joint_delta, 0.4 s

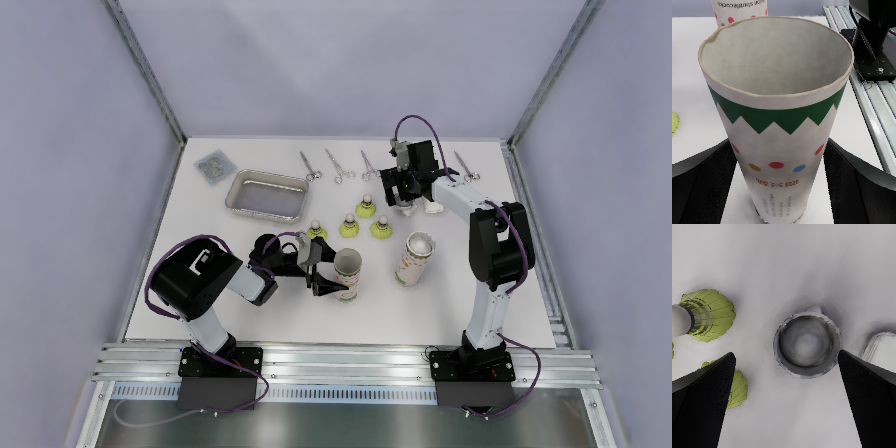R joints 16 113 82 -19 -4 -5, 471 -160 80, 59 25 -77, 39 -92 0, 83. L joints -34 98 20 78 59 1, 192 5 126, -4 -100 0, -100 4 -1, 64. Camera -171 16 963, 52 1 -86, 1 -100 -1

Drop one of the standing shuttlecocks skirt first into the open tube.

R584474555413488496490 L502502500495503492486
